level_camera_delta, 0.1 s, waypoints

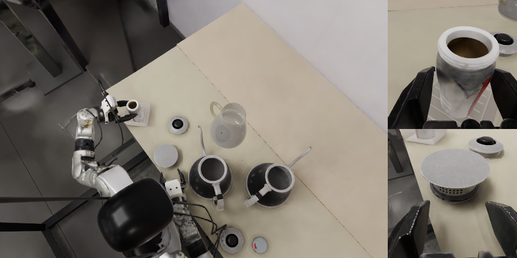R -86 963 189, -26 32 91, 96 1 27, 55. L -233 916 427, 86 34 38, 41 -2 -91, 50. Camera 996, 0 94 35, 100 0 0

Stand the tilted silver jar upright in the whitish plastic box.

R500500500500500500499 L500500500501500501526
